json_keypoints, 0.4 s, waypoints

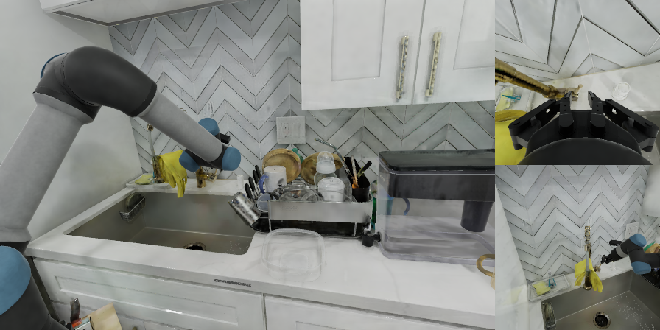R 657 475 115, 34 57 -75, 59 -75 -31, 35. Camera 176 -480 464, 54 78 -32, 81 -59 -9
{"arm": {"points": [617.2, 406.6, 205.0, 641.2, 495.7, 123.6, 673.5, 454.7, 106.7]}}

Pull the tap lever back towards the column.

{"arm": {"points": [629.2, 420.6, 197.3, 653.3, 509.5, 115.7, 685.3, 468.4, 98.7]}}
